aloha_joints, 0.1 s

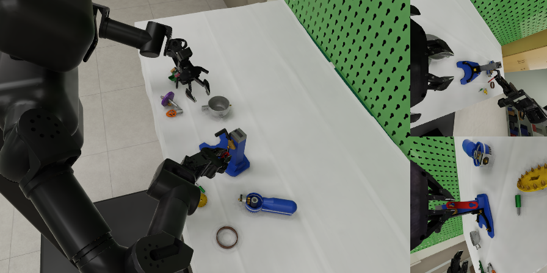R joints -49 -56 90 -117 101 -1 32, 451 -74 149, 72 48 -50, -46 87 18, 19. L joints -10 60 -34 -92 26 -5 -47, 441 226 133, 30 -80 -52, -95 -25 -16, 54. Camera 242 -662 1050, 14 60 -79, 97 -23 0
[-0.181, 1.047, -0.592, -1.601, 0.447, -0.084, -0.820, 0.51, -0.852, -0.980, 1.579, -2.047, 1.767, -0.009, 0.558, 0.18]

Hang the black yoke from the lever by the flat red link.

[-0.210, 0.977, -0.622, -1.638, 0.430, 0.017, -0.773, 0.53, -0.763, -0.950, 1.589, -2.004, 1.861, 0.152, 0.564, 0.06]
